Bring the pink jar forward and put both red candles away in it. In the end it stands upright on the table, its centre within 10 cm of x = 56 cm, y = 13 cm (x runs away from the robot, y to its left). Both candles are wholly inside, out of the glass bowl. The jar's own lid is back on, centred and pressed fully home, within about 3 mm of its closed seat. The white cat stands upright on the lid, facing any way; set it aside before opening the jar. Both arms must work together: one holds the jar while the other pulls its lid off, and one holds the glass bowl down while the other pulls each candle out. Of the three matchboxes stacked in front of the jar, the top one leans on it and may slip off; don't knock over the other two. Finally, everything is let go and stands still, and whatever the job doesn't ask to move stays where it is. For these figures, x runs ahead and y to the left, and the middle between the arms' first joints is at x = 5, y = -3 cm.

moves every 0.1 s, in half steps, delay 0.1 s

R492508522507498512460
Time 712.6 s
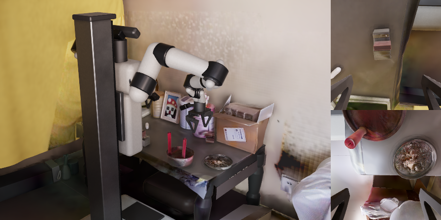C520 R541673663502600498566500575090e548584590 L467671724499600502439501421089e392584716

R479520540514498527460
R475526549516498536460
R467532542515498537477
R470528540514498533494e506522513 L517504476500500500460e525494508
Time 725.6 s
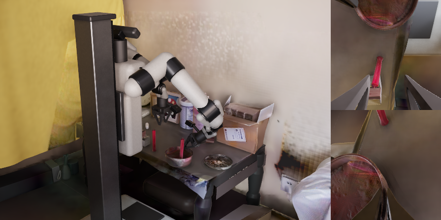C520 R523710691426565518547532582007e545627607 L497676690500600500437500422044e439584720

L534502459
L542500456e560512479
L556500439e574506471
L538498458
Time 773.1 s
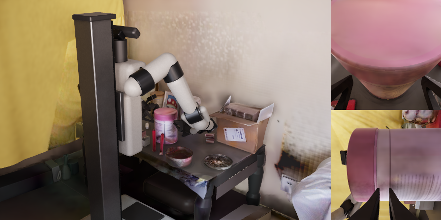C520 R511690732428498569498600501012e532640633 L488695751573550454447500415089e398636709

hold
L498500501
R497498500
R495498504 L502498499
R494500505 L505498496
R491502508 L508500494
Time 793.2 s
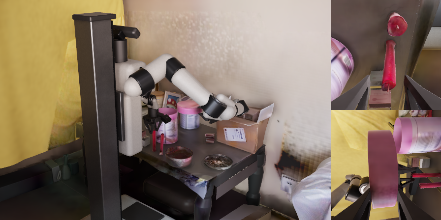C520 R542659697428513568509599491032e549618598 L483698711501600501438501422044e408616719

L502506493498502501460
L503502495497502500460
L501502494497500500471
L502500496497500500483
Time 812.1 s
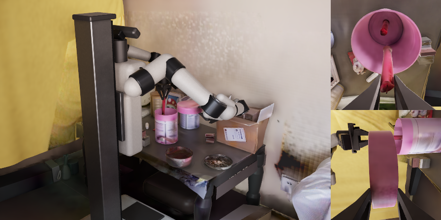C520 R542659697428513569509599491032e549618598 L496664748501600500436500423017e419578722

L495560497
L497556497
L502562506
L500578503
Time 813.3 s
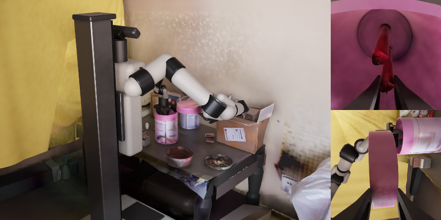C520 R541659697428512569508599491032e549618598 L495696748500600499437499423017e426597724

L503500503503500497513
L501500504
L501500504
hold
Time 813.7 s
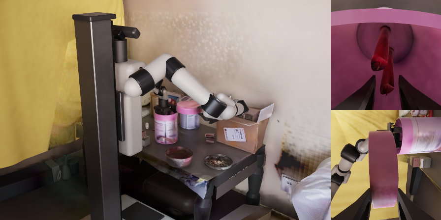C520 R542659697428512569509599491032e549618598 L496697748500600500437500423030e426598724

hold
L498470501
L498440501
L499420506
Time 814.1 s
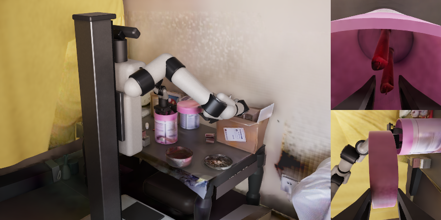C520 R542659697429512569509599491032e549618598 L496694747501600500436501423030e425597724

R479506522497500497490 L496422508
R463508546495500494490 L494428502
R450502562496498495490 L494430499
R463492546 L494452499
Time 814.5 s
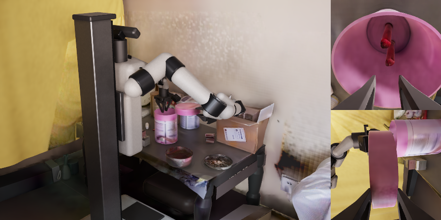C520 R538662702429518569512598488032e549618600 L497680748502600501436502423030e422588724

R465494546500500497490 L485458507500498503470
R459504551496500495490 L476454512497498503470
R447502561497498497490 L471444518498498501484
R463494546 L481458515
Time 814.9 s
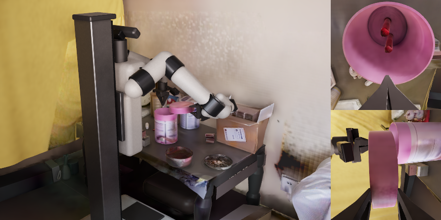C520 R531663711430521568516598486032e549620606 L494671750501600501437501422000e419582723

R470498542499500498490 L469476522
R465506549495502497490 L451486532
R450504559497500497490 L438486545e455492493
R447500556499498498490 L437486549e458494493
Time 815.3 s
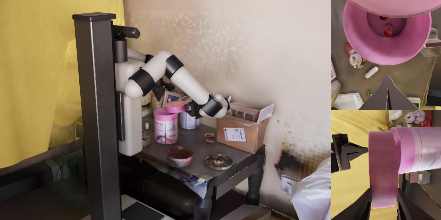C520 R524665721431525568519597484032e547623613 L487667755501600501437501423000e413578721

R457504548497498497490 L443490544
R463506537 L448500532
R468502531499500498490 L457498530
R473504524 L477496516
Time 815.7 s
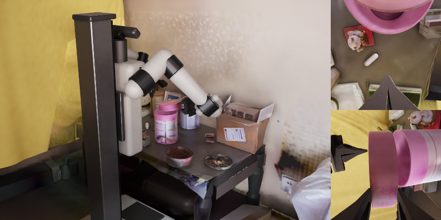C520 R516666729431526567521596483032e545625620 L477665763501600501437502422000e407577720

R475506520 L491498505
R480504519497500500490
R483506514
R484502513
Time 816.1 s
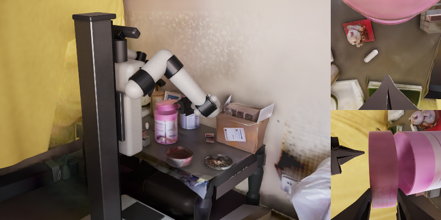C520 R512667733431528567521596482032e543627623 L475664765501600501437502422000e406576720

R488502510
R489502509
R489504509
R489504509
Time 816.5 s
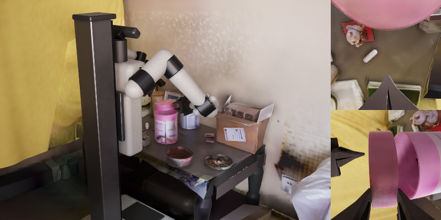C520 R511667735431527567521596482032e543627625 L475664765501600501437501422000e406576720

R488504507
R491504505
R496504501
R497502500
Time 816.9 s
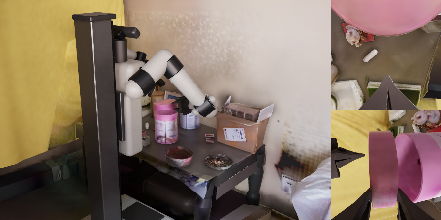C520 R509667736431527567521596482032e542628626 L475664765501600500437501422000e406576720

hold
hold
R497502500
hold
hold
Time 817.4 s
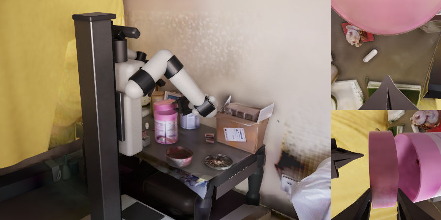C520 R509668736431528567521596482032e542628626 L475664765501600500437501422000e406576720

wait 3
R495514504499500498490
R492526506496500498490
R494528505
R498524501
R502518499
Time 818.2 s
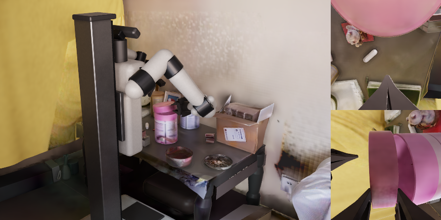C520 R508671737432530566523595480032e541629628 L475664765501600500437501422000e406576720

R500514497
R505510493
R511510488
R516508487
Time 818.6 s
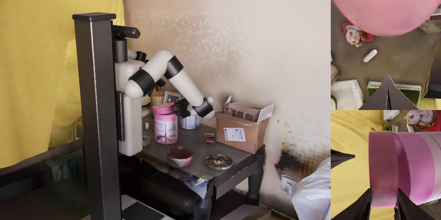C520 R508673737431530566523595481032e540629628 L475664765501600500437501422000e406576720

R517506486501500502490
R516506487505500503490
R513510487506500508490
R511516488506500508490
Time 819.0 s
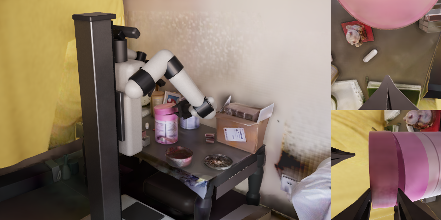C520 R510673735431527567522596483032e541630627 L475664765501600500437501422000e406576720

R510518490505500506490
R508516494505500506490
R508518494503502507490
R505516493
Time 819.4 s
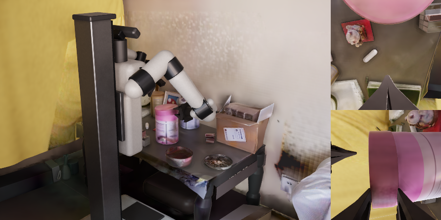C520 R511675734429521568517598487032e540631627 L475664765501600500437501422000e406576720

R503516495503500503490
R505516496
R505518496501500504490
R503518495501502504490
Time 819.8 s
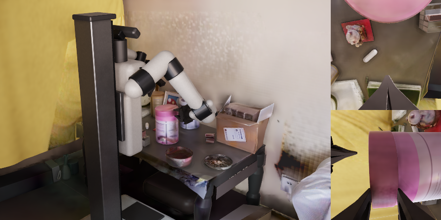C520 R512677734429518568515598490032e539633627 L475664765501600500437501422000e406576720

R505520493503502503490
R503516495
R505512496
R502506499
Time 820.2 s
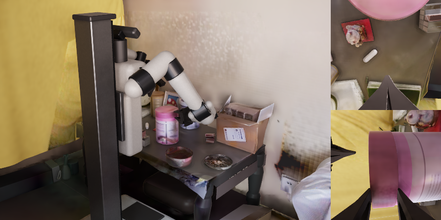C520 R512679734429515568513599491032e538634627 L475664765501600500437501422000e406576720

R503504497
R503504497
R503504497
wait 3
R500500500500500500517
R500500500500500500517
R500498500500500500516 L523506481
R500496500 L547512462
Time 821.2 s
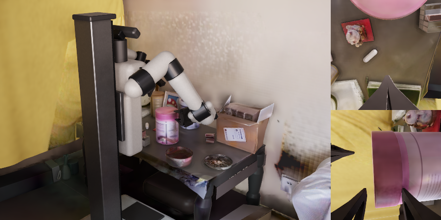C520 R512680733429516569513599491046e538634627 L475664765501600501438501422000e407577720

R500494500 L562516447
R509500492 L565516444
R517506483500500503500 L557520446
R521508475 L555520447
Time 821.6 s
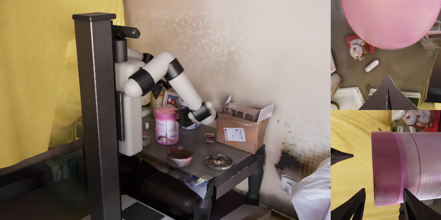C520 R513680733429515569512599491048e539634627 L486666757501600501438501422000e412579722

R523516471500500503500 L558522445
R526516469501500504500 L558526445
R520514476 L544522456
R510508487 L527538470
